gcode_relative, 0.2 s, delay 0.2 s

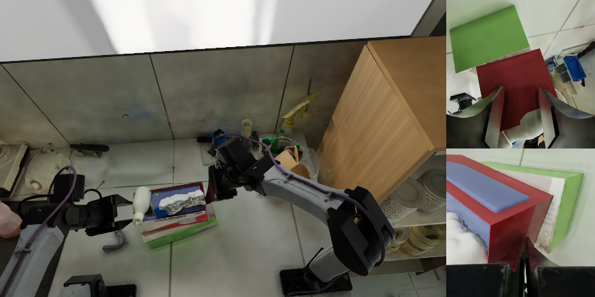R 233 -14 127, 17 67 -72, 28 -74 -62, 0. L 209 214 134, 31 -36 -88, 95 10 30, 43. Camera -93 -47 893, 55 -3 -83, -8 -100 -2

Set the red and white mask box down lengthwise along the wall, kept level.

T1 G91 G1 X19.0 Y11.0 Z25.0 A1.3 B-0.8 C0.2 S0.0
T2 G91 G1 X19.7 Y6.4 Z16.8 A0.1 B-0.4 C-0.2 S43.8
